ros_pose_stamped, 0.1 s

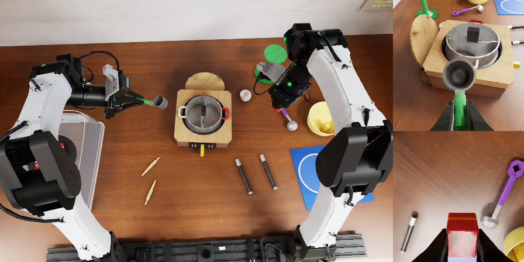R 401 -231 141, -2 6 -100, 63 -77 -6, 25. L 407 173 180, 12 -88 -46, -99 -13 0, 11. Camera 67 26 796, 36 -1 -93, -4 -100 0
right_pose: {position: {x: 0.4008, y: -0.2313, z: 0.1408}, orientation: {x: -0.942, y: -0.335, z: 0.001, w: 0.031}}
right_gripper: {position: 0.0247}
left_pose: {position: {x: 0.4073, y: 0.1735, z: 0.1801}, orientation: {x: 0.643, y: -0.564, z: 0.390, w: 0.342}}
left_gripper: {position: 0.0111}

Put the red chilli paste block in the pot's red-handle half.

right_pose: {position: {x: 0.4046, y: -0.1919, z: 0.1724}, orientation: {x: -0.908, y: -0.415, z: -0.045, w: 0.035}}
right_gripper: {position: 0.0237}
left_pose: {position: {x: 0.4073, y: 0.1736, z: 0.1801}, orientation: {x: 0.642, y: -0.565, z: 0.391, w: 0.342}}
left_gripper: {position: 0.0000}
